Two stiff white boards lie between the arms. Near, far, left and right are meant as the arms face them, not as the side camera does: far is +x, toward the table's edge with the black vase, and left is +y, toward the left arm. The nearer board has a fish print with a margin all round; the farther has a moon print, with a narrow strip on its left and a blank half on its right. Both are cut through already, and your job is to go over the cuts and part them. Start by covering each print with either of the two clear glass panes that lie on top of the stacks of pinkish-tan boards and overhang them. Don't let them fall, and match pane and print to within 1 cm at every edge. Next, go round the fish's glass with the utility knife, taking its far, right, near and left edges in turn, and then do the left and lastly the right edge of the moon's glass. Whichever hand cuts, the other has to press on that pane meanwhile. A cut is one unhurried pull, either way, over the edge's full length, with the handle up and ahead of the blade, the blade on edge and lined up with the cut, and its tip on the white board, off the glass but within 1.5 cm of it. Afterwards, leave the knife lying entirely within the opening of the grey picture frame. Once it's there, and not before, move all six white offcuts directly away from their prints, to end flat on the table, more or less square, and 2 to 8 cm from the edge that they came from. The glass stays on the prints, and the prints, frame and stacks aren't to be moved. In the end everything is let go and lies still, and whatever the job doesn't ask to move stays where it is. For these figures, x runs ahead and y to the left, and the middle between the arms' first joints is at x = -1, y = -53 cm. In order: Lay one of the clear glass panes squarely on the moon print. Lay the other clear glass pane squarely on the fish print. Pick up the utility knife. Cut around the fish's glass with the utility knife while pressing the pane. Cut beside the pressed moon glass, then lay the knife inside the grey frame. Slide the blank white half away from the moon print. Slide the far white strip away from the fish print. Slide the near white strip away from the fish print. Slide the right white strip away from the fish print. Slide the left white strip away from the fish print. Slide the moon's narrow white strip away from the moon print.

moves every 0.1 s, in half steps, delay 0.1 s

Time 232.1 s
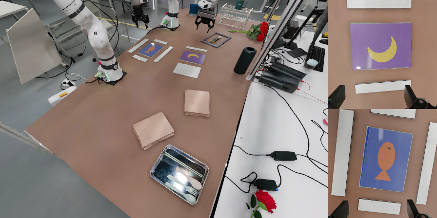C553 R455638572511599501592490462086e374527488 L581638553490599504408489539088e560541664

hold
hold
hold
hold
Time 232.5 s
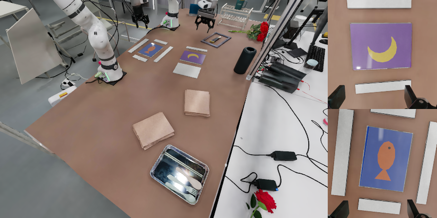C553 R455638572511599501592490462086e374527488 L581637553490599504408489539088e560541664

hold
hold
hold
hold
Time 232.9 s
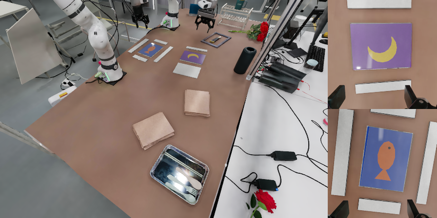C553 R455638572511599501592490462086e374527488 L581637553490599504408489539088e560541664

hold
hold
hold
hold
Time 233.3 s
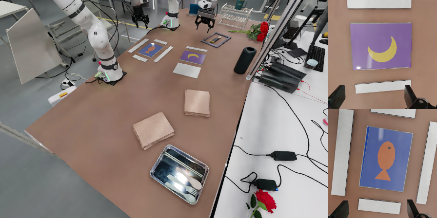C553 R455638572511599501592490462086e374527488 L581637553490599504408489539088e560541664

done
